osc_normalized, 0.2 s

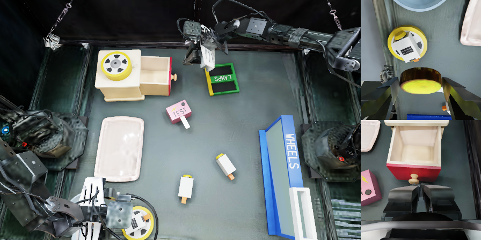R 271 34 119, -6 70 -71, 100 8 0, 0. L -217 196 163, 1 -33 -94, 100 5 -1, 53. Camera -201 28 784, 36 2 -93, 4 -100 -1

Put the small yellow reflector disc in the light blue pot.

[0.002, 0.003, 0.004, 0.000, 0.000, 0.000, 1.00, -0.015, 0.161, -0.035, 0.023, -0.005, -0.070, 0.61]
